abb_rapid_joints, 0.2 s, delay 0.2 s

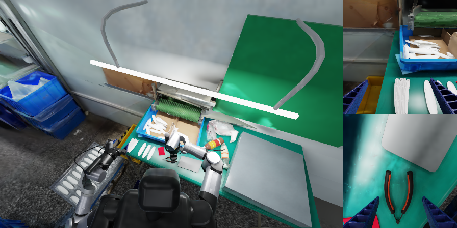R joints -84 -41 64 -88 -82 92 59, 394 -79 39, 0 -6 -100, -99 -11 1, 70. L joints 8 41 27 -135 59 48 92, 442 312 189, 93 -27 -26, -28 -96 2, 103. Camera -44 -63 1120, 64 1 -77, 3 -100 2
T_ROB_R: MoveAbsJ [-84.3,-41.3,63.5,-88.3,-82.4,91.6,59.1], vmax, fine, tool0;
T_ROB_R: g_MoveTo 69.8;
T_ROB_L: MoveAbsJ [8.5,40.8,27.2,-134.8,58.7,48.0,92.2], vmax, fine, tool0;
T_ROB_L: g_MoveTo 103.4;

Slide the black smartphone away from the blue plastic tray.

T_ROB_R: MoveAbsJ [-82.2,-54.2,59.9,-95.1,-87.4,92.5,29.7], vmax, fine, tool0;
T_ROB_R: g_MoveTo 89.7;
